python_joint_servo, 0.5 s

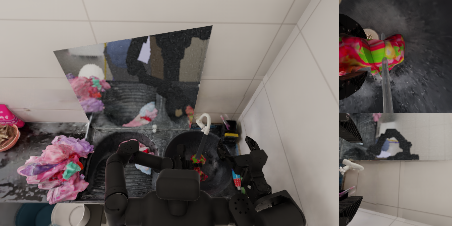R joints -90 -160 12 -158 -168 32 -8, 268 -232 481, 95 12 -28, 13 -99 1, 105. L joints 110 166 61 -95 142 -14 26, 339 -166 -125, 20 -58 -79, -7 -81 58, 60. Camera -102 47 1264, 53 -2 -85, -1 -100 2
right.servo_j([-1.569, -2.793, 0.211, -2.762, -2.935, 0.563, -0.145])
right.gripper.move(0.105)
left.servo_j([1.924, 2.894, 1.056, -1.664, 2.485, -0.250, 0.454])
left.gripper.move(0.060)

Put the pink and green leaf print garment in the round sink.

left.servo_j([1.965, 2.904, 1.075, -1.615, 2.461, -0.222, 0.454])
left.gripper.move(0.021)
